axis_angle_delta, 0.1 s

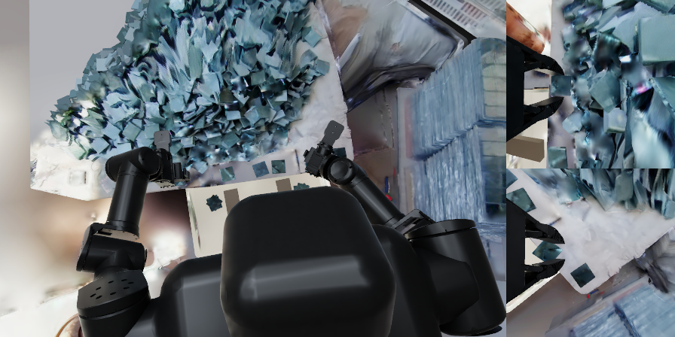R 360 -243 15, 24 -18 -95, -62 -79 0, 36. L 378 257 11, 4 0 -100, -4 -100 0, 51. Camera 84 40 1166, 24 -5 -97, -18 -98 0

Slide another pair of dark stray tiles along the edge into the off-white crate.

right position: -2.2 1.8 -0.1; rotation: 0.52 0.36 0.78 0.3; gripper: 3.5
left position: -0.6 -3.3 -0.1; rotation: 0.11 -0.02 -0.99 13.0; gripper: 5.0
